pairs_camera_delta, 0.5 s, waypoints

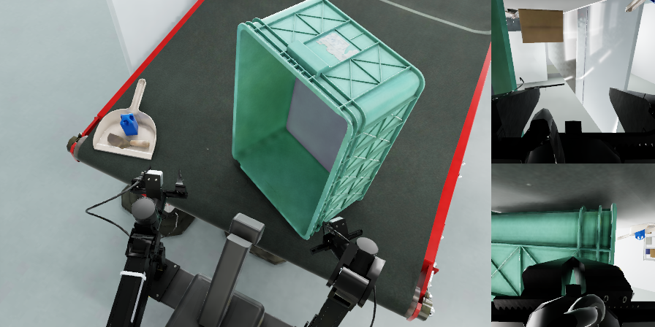R 243 189 1339, -37 -60 71, -93 30 -23, 0. L -239 22 1282, 14 -82 55, -99 -12 8, 84. Camera 1329, 0 -53 -85

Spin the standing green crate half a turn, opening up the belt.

R: position x=-54 y=-5 z=-6 rotation rx=+0.9 ry=-3.1 rz=+0.2 | L: position x=+0 y=+0 z=+0 grip=+1
